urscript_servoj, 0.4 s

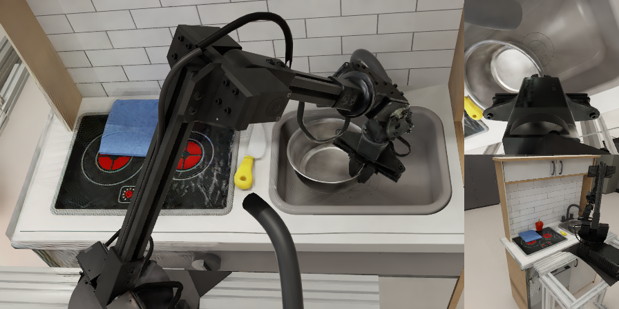R joints -50 37 9 12 49 -26, 247 -247 78, 8 16 -98, -52 -83 -18, 7. Camera -196 -227 754, 56 20 -80, 10 -98 -17
servoj([-0.8640, 0.6456, 0.1625, 0.2158, 0.8572, -0.4587])
rq_move(223)

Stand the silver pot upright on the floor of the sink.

servoj([-0.8732, 0.7232, 0.1430, 0.2332, 0.7909, -0.4559])
rq_move(255)
